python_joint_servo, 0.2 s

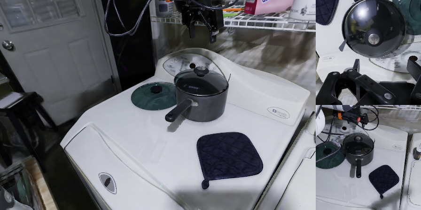R joints -14 18 8 -86 -5 115 5, 697 -95 261, 18 -4 -98, 17 99 -1, 88. Camera 194 -444 433, 52 64 -57, 73 -68 -8
arm.servo_j([-0.247, 0.314, 0.140, -1.509, -0.082, 2.002, 0.094])
arm.gripper.move(0.088)

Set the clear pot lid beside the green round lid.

arm.servo_j([-0.254, 0.331, 0.143, -1.468, -0.063, 1.965, 0.066])
